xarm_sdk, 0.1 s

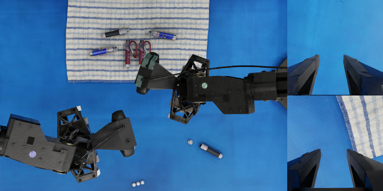R -11 -125 52, 1 -3 -100, 94 -35 2, 31. L -120 118 102, 1 1 -100, -96 -27 -1, 29. Camera -20 -14 860, 0 -1 -100, -2 -100 1
right.set_servo_cartesian([-11.4, -125.4, 51.7, 178.8, 1.2, 69.5])
right.set_gripper_position(452)
left.set_servo_cartesian([-120.1, 118.1, 102.5, -179.3, 0.5, -74.6])
left.set_gripper_position(418)

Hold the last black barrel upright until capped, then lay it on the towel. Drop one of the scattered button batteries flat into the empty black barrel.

right.set_servo_cartesian([-39.5, -135.5, 53.8, 179.0, 0.7, 68.5])
right.set_gripper_position(464)
left.set_servo_cartesian([-120.2, 118.3, 102.3, -179.3, 0.5, -74.6])
left.set_gripper_position(420)
